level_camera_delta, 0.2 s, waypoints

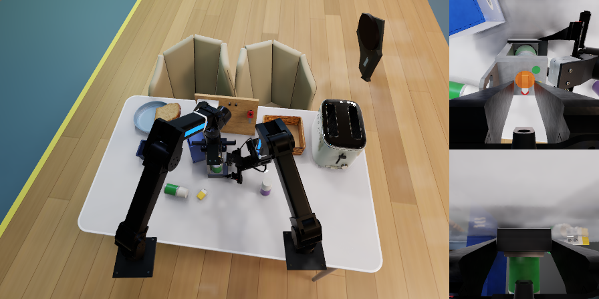R -23 1082 573, -82 57 2, -2 1 -100, 66. L -65 932 574, -1 100 0, 100 1 -1, 25. Camera 1101, -2 84 53, 100 3 0

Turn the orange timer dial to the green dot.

R502502501499502498459 L501503502501501500496
